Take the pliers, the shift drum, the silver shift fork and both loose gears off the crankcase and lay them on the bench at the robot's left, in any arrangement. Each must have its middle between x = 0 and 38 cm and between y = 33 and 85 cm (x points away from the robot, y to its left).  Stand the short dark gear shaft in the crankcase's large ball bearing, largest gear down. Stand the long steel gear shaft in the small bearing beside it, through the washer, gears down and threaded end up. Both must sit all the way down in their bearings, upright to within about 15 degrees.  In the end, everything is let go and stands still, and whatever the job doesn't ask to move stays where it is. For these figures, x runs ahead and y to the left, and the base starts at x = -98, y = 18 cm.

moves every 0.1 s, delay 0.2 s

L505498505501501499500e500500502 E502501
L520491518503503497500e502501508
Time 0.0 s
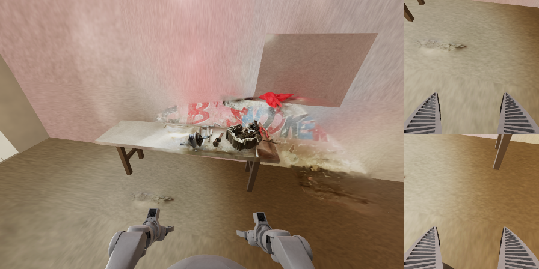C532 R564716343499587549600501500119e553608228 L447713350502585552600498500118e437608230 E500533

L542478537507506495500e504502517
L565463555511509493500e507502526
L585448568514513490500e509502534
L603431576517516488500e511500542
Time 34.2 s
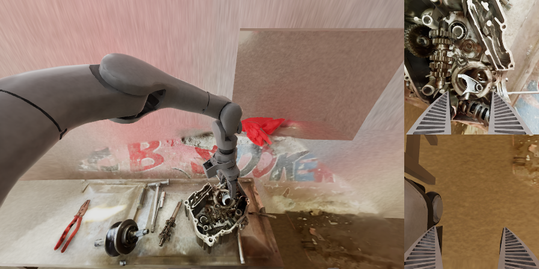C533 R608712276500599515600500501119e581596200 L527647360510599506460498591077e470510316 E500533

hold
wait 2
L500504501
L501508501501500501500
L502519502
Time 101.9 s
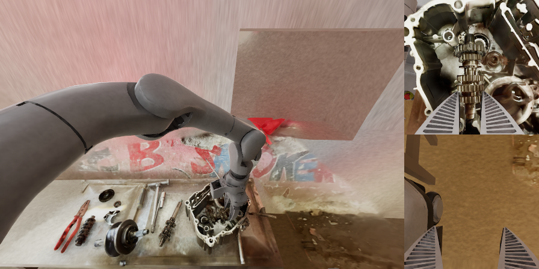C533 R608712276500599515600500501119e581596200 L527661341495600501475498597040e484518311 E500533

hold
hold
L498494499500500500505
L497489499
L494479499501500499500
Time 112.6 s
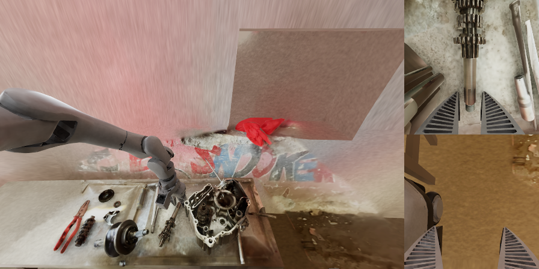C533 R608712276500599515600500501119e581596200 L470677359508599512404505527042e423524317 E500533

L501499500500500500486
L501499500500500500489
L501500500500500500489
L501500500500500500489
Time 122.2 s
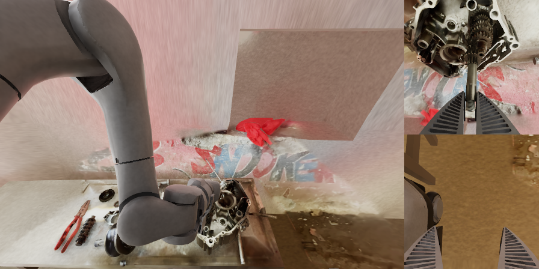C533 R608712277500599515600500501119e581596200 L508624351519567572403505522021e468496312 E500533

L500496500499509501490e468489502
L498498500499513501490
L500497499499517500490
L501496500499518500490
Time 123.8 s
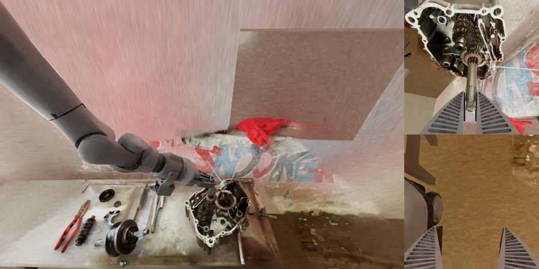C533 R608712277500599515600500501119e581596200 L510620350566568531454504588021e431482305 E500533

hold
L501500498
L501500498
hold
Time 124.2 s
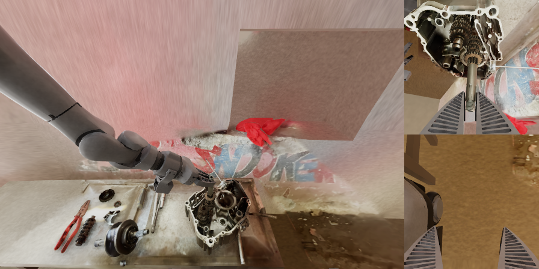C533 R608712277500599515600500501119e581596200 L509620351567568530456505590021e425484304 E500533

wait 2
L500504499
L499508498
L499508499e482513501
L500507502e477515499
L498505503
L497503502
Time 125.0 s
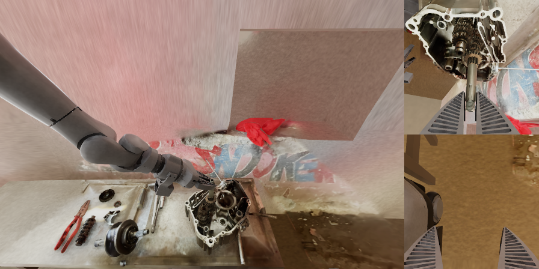C533 R608712277500599515600500501119e581596200 L510622349567568528457505590021e423486304 E500533

hold
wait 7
L499501502
L498502503
L499504501e483510497
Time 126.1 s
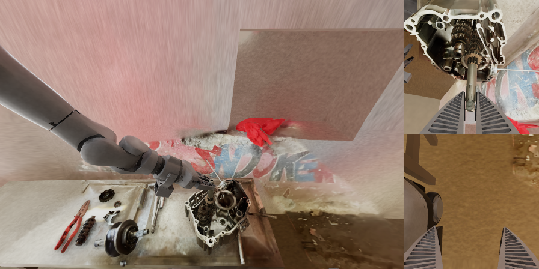C533 R608712277500599515600500501119e581596200 L509623350567568529456505590020e419488304 E500533

L500505499e478514496
L498507500
L498508500
L500504499e490509499
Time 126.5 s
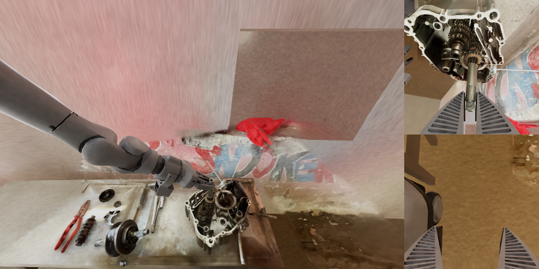C533 R608712277500599515600500501119e581596200 L509625351567568529456504590020e415491303 E500533

Le490506497
L499501500
hold
hold
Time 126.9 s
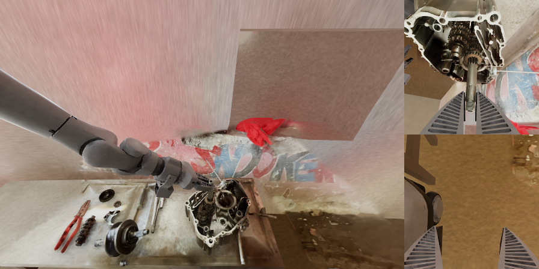C533 R608712277500599515600500501119e581596200 L509626351567568529456505590020e412494303 E500533

hold
L499505500
L499510500
L500510500e489515500
L501507501e486516498
L499504501
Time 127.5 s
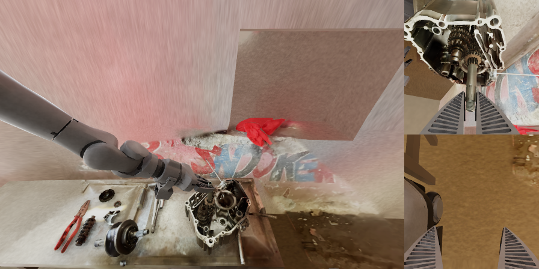C533 R608712277500599515600500501119e581596200 L509628350567569529456505590020e411496304 E500533

hold
hold
hold
L500501499500500500524
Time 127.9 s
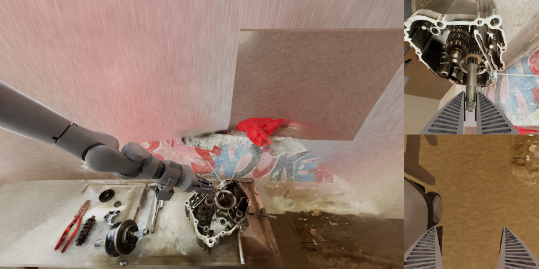C533 R608712277500599515600500501119e581596200 L509629351567568529456505590020e408499303 E500533

L500501499500500500524
L500501499500500500517
hold
hold
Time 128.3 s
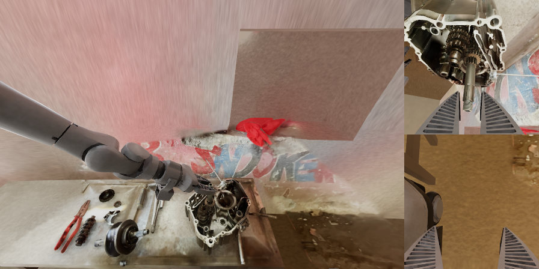C533 R608712277500599515600500501119e581596200 L509629351567568529456505590041e408499303 E500533

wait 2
L497497498
L493493497
L485484494
L478477492e465494464
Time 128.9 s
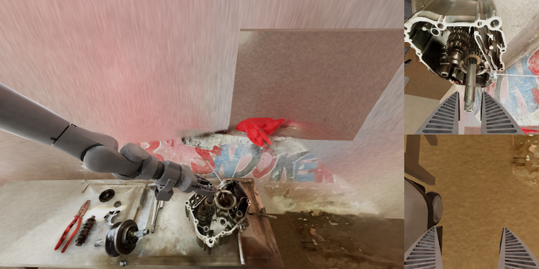C533 R608712277500599515600500501119e581596200 L508629350567568529456505590042e407499301 E500533

L476471494e459497455
L475471495
L483477497
L490482501e479507471
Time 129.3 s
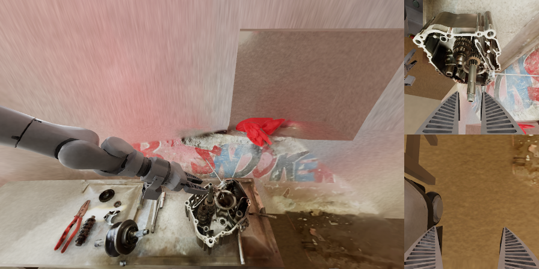C533 R608712277500599515600500501119e581596200 L499622346567569528456505590042e396497290 E500533

L495491501e485510482
L499496501
hold
hold
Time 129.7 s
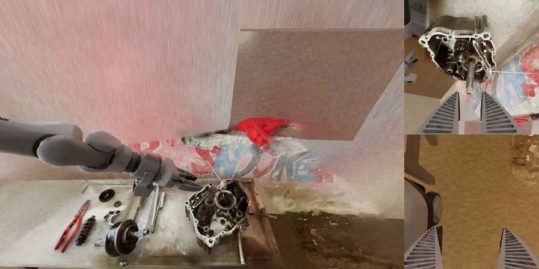C533 R608712277500599515600500501119e581596200 L495616345567568530456505590042e389498280 E500533

hold
hold
hold
hold
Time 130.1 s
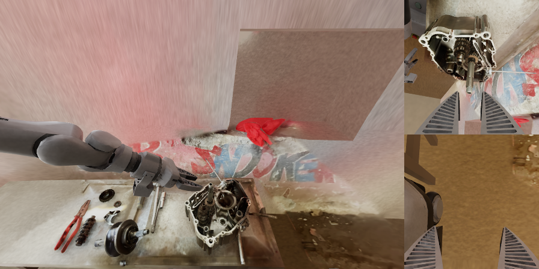C533 R608712277500599515600500501119e581596200 L495616345567568530456504590042e389498280 E500533

hold
hold
hold
hold
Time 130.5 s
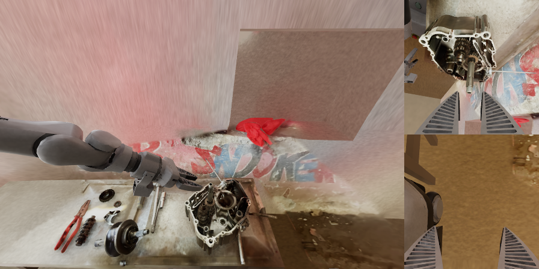C533 R608712277500599515600500501119e581596200 L495616345567568530456504590042e389498280 E500533

hold
hold
hold
hold
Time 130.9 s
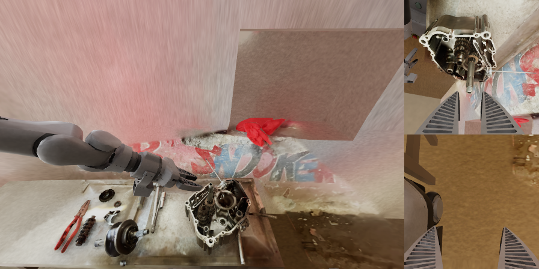C533 R608712277500599515600500501119e581596200 L495616345567568530456505590042e389498280 E500533

done
